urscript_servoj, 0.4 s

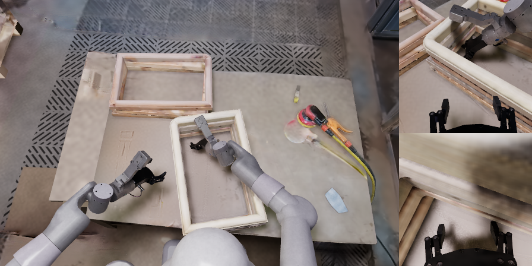R joints 57 10 -76 -57 69 37 -13, 597 54 53, 53 38 -76, 59 -81 0, 71. L joints -78 94 94 -130 -77 24 -5, 392 210 251, 61 -52 -60, -65 -76 0, 70. Camera 64 34 1314, 41 2 -91, 5 -100 0
servoj([0.9916, 0.1750, -1.3183, -0.9948, 1.2017, 0.6416, -0.2238]) # right
rq_move(0) # right
servoj([-1.3623, 1.6365, 1.6380, -2.2674, -1.3483, 0.4148, -0.0928]) # left
rq_move(4) # left

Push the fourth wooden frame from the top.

servoj([0.9823, 0.1877, -1.3162, -1.0184, 1.2041, 0.6407, -0.2330]) # right
rq_move(0) # left
